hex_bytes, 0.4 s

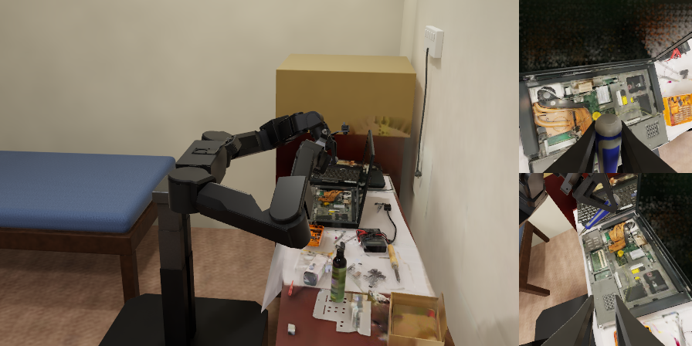R 184 590 1678, 16 57 81, 88 28 -38, 20. L 270 637 1871, 39 82 -43, -34 -31 -89, 22. Base. Camera 807, 0 34 94, 100 0 0

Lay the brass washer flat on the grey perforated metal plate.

6CA88681981867C673CB073E55481091860D837FFF800800800
